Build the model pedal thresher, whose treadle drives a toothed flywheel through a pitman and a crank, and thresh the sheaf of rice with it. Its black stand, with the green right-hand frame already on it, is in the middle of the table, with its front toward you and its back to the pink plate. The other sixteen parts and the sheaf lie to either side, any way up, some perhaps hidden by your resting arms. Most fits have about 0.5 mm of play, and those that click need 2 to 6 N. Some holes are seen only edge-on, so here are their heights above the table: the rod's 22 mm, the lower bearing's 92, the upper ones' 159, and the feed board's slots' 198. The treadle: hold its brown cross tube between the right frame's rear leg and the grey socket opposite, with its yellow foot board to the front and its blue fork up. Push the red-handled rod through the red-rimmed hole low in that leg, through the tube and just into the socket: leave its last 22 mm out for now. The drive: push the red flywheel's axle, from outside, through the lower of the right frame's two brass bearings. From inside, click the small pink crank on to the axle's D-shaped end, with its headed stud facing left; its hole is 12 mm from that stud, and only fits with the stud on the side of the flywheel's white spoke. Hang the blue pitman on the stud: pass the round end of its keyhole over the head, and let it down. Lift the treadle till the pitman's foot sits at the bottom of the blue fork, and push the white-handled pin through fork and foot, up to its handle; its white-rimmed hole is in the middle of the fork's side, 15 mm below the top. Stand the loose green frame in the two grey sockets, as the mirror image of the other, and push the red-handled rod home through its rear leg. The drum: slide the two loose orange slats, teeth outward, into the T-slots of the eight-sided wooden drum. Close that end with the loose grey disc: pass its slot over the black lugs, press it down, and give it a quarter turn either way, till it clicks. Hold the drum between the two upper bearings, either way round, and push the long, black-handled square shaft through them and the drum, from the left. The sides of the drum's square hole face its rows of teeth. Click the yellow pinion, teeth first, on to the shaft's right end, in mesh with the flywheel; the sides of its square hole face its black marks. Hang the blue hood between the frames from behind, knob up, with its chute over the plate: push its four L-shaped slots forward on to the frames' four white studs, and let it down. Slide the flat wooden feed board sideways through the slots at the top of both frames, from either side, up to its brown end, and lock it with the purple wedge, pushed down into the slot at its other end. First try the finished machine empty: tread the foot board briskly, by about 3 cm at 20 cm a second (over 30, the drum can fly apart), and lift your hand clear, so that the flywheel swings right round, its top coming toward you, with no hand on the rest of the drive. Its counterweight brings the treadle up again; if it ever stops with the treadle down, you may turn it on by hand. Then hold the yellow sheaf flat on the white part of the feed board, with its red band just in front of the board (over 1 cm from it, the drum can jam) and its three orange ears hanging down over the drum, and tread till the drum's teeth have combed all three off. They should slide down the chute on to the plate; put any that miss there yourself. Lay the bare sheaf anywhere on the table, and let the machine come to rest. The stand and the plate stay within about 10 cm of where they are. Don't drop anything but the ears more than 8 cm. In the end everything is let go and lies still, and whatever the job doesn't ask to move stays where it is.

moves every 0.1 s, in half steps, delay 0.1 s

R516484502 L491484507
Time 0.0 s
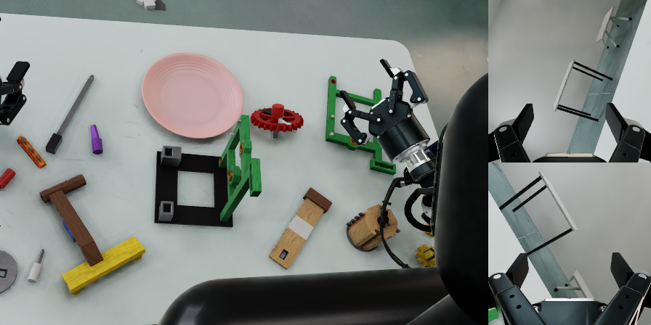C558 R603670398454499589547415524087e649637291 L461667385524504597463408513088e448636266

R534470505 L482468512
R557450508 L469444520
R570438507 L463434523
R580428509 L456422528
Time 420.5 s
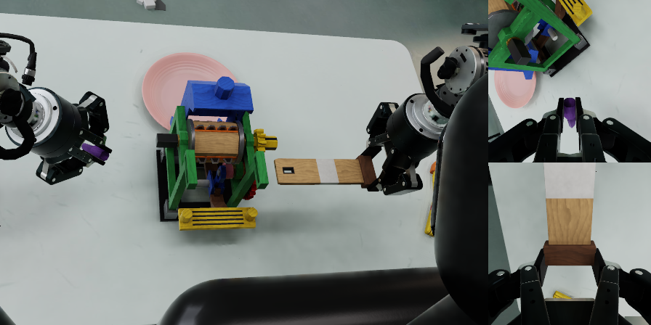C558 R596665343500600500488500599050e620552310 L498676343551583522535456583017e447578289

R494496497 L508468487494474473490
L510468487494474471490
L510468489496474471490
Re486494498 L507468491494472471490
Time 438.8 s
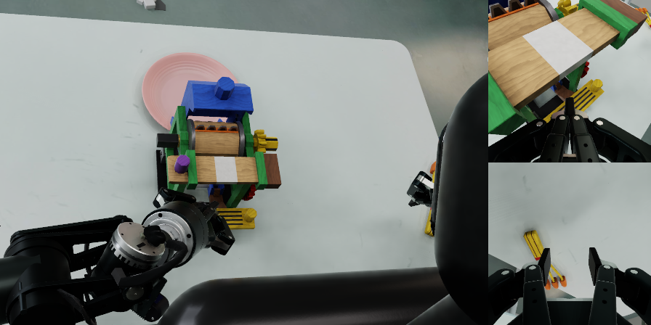C558 R639690342513595530416495554044e624566319 L541682330548567556419509558000e451635275

R537524507500492498500
R532522502498492498500
R535524507498488498500
R540524505498490498500
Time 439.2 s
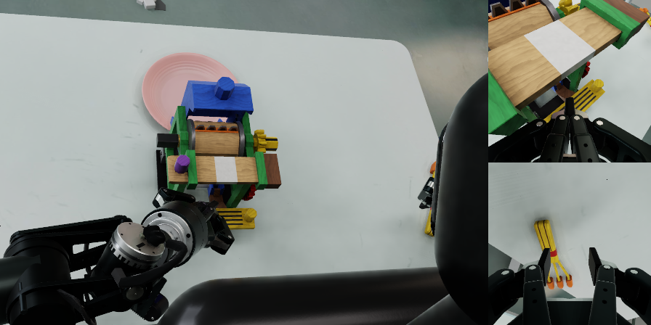C558 R647695345512594531411497546044e627572321 L540682330548567557419509558000e451635275

R530520504498492498500
R522514503498494498500
R516512500498496500500
R514510500498496500500
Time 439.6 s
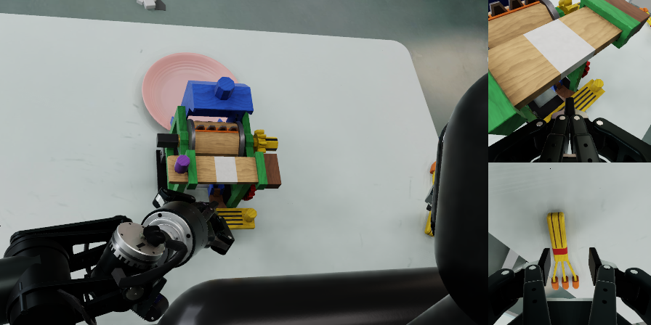C558 R652697346512594531409498542044e629576322 L540682330548567556419509558000e451635275

R514510500498496498500
R512510500
R512510500498496500500
R512510502498494500500
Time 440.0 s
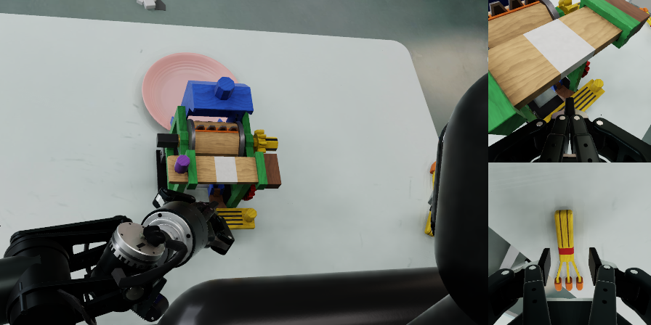C558 R655699346512594531408499539044e629578322 L540682330548567556419509558000e451635275

R508506499
R503504496
hold
hold
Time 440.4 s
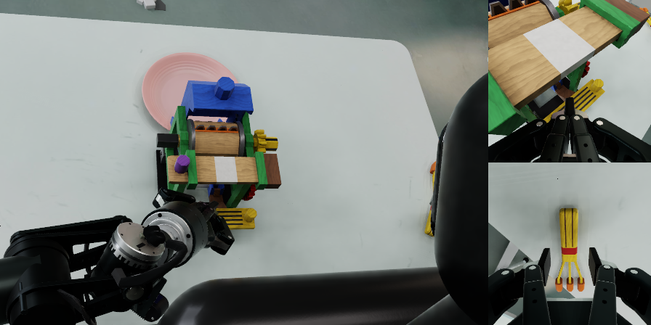C558 R656700346512594531407500538044e630579323 L540682330548567556419509558000e451635275

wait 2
L500516500
L500532500
L498542498
L498540498
L498554498
